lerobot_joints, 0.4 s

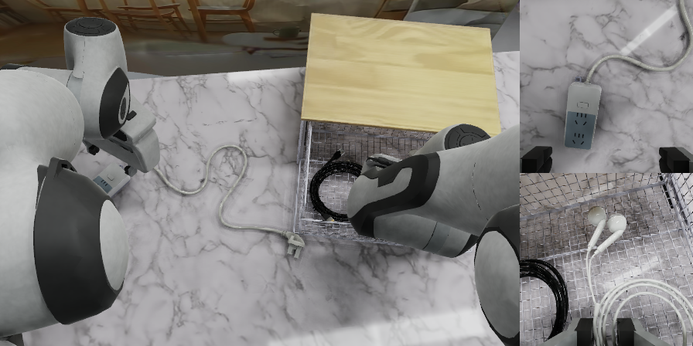R joints 4 14 -6 -152 19 178 48, 456 -269 103, 21 -2 -98, -40 -91 -7, 16. L joints 4 27 -1 -114 11 127 76, 558 273 132, -23 13 -96, -59 -81 3, 75. Camera 87 40 960, 45 -4 -89, -9 -100 0
{"right_j1.pos": 4.1, "right_j2.pos": 14.1, "right_j3.pos": -6.2, "right_j4.pos": -151.7, "right_j5.pos": 19.2, "right_j6.pos": 177.8, "right_j7.pos": 48.3, "right_grip.pos": 21, "left_j1.pos": 4.2, "left_j2.pos": 26.7, "left_j3.pos": -1.5, "left_j4.pos": -113.9, "left_j5.pos": 11.5, "left_j6.pos": 126.7, "left_j7.pos": 76.3, "left_grip.pos": 96}

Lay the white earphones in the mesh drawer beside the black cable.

{"right_j1.pos": -6.6, "right_j2.pos": 21.9, "right_j3.pos": 4.4, "right_j4.pos": -149.8, "right_j5.pos": 21.0, "right_j6.pos": 186.9, "right_j7.pos": 45.8, "right_grip.pos": 0, "left_j1.pos": 5.2, "left_j2.pos": 29.8, "left_j3.pos": -0.6, "left_j4.pos": -113.2, "left_j5.pos": 15.7, "left_j6.pos": 131.3, "left_j7.pos": 82.0, "left_grip.pos": 98}
